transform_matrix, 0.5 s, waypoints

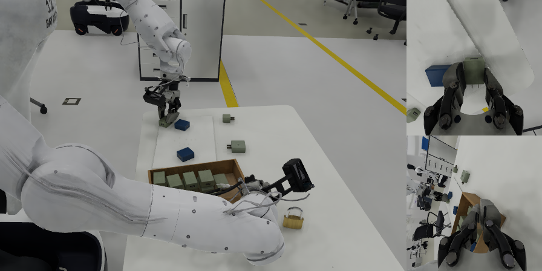R 543 -87 72, 28 88 -39, 38 -48 -79, 0. L 324 338 26, -18 -24 -95, -81 59 0, 38. Camera 344 -656 612, 10 83 -55, 99 -12 0
right matrix: 0.880 0.384 0.279 0.543 -0.070 -0.476 0.877 -0.087 0.470 -0.791 -0.392 0.072; gripper: 0.000
left matrix: -0.560 -0.809 -0.178 0.324 -0.773 0.588 -0.239 0.338 0.298 0.004 -0.955 0.026; gripper: 0.038

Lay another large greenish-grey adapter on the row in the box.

right matrix: 0.884 0.377 0.276 0.537 -0.063 -0.489 0.870 -0.088 0.463 -0.787 -0.409 0.064
left matrix: -0.562 -0.807 -0.178 0.326 -0.772 0.590 -0.236 0.336 0.296 0.005 -0.955 0.042; gripper: 0.021
